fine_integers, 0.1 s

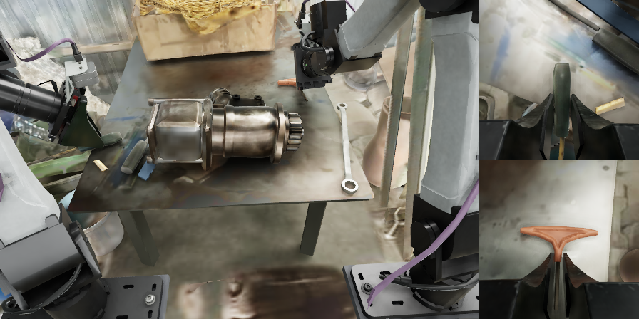R 505 -147 26, 84 11 -53, 14 -99 0, 10. L 331 299 23, 28 -71 -64, -93 -37 0, 20. Camera -181 24 428, 73 -2 -69, -5 -100 -2
50489,-14746,2558,-26865,-1881,-14920,967,33116,29859,2293,20528,-13906,9632,2009

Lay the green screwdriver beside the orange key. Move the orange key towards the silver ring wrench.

50087,-14199,2136,-26592,-2034,-15053,0,33108,29862,2299,20532,-13914,9630,0
